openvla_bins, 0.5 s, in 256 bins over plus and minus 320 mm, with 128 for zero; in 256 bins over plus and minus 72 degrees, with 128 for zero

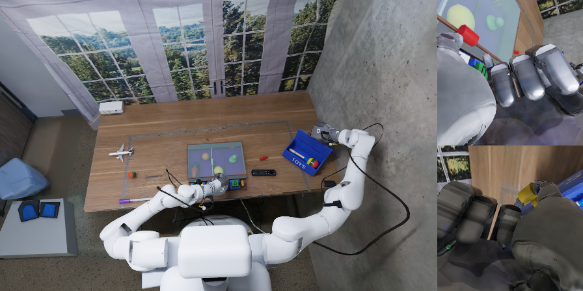R 549 -50 1374, 39 2 92, 74 58 -33, 22, tips -42 -151 240, -41 -181 240, -15 -141 140, 8 -146 132, 23 -149 128. L -5 177 1315, -7 -49 87, 100 -6 4, 39, tips -64 137 233, -63 182 232, -27 144 136, -6 144 133, 13 147 129. Camera 1353, 0 -51 -86

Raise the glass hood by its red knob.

130 127 129 132 131 126 38 128 128 128 128 128 128 128 128 128 128 128 128 128 128 128 127 125 140 128 128 128 114 128 128 128 128 128 128 128 128 128 128 128 128 128 128 128
